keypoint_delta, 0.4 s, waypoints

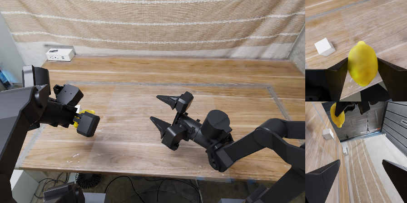R 9 431 393, -83 -13 55, 24 -96 14, 86. L -229 459 375, 23 82 53, 91 2 -42, 50. Camera 614, -1 71 70, 100 1 0

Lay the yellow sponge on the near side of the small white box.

R500500500498505499501496500 L426588469432492552443495487
